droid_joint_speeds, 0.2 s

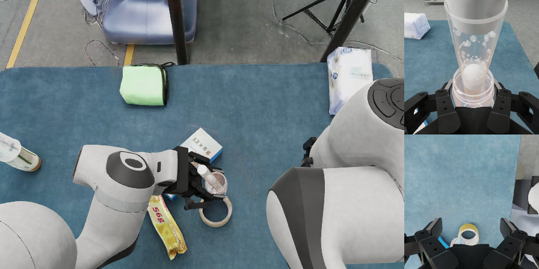R joints 0 -40 1 -153 -1 112 45, 330 -251 308, -2 -3 -100, -100 -1 2, 85. L joints -31 1 5 -148 -90 131 95, 375 -75 169, -2 -82 -57, -100 1 1, 51. Camera 207 -53 880, 39 2 -92, -2 -100 -3

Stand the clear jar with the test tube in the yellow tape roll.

[0.00, 0.00, 0.00, 0.00, 0.00, 0.00, 0.00, 0.00, -0.02, -0.01, -0.03, -0.09, -0.12, 0.02, 0.11, 0.87]
